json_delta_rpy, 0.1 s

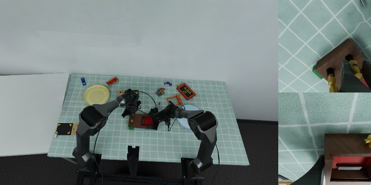R 262 -41 19, 1 50 -87, -100 3 0, 86. L 288 78 71, -1 1 -100, 73 -69 -1, 24. Camera -141 30 1025, 53 1 -85, 6 -100 3

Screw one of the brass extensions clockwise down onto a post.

{"right": {"grip": 0.80}, "left": {"rotation": {"roll": 0.2, "pitch": 0.0, "yaw": 3.2}, "grip": 0.18}}
